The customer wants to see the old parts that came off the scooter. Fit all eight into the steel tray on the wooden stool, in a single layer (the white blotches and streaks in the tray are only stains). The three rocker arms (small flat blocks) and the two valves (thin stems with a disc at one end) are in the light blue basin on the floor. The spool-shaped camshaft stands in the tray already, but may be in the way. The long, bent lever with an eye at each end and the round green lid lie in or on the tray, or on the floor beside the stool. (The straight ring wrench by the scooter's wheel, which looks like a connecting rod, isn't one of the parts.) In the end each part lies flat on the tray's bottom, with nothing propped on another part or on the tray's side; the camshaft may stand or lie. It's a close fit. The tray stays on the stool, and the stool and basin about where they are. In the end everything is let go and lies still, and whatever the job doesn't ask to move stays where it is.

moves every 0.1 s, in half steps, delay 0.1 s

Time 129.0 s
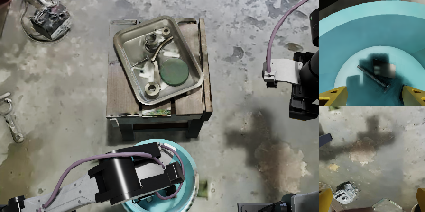C572 R580679311502600498519501598091 L499776282517588544591504458055

L519530513510492495500
L518522515510494495500
L524516517511494493500
L524514517510496495500
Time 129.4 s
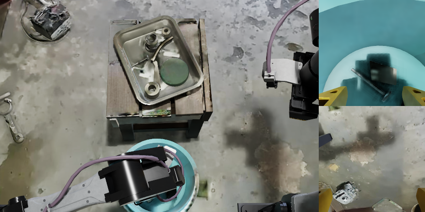C572 R580679311502600498519501598091 L499783282517587545592503460055

L520512516510496495500
L520510516508496495500
L520504516508496496500
L521504514508498496500
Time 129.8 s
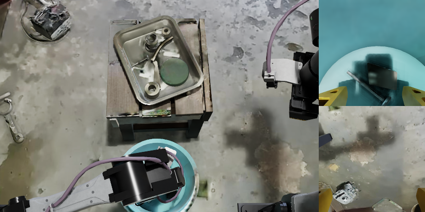C572 R580679311502600498519501598091 L500786282517587546592503461055

L522504515510498495500
L519506513510498497500
L516502514508498496500
L515496516508496496500
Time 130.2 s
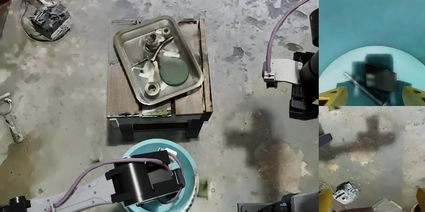C572 R580679311502600498519501598091 L500788282518586547592503461055

L517492517508496496500
L517492517508496496500
L517492517508498496500
L517492517507498498500
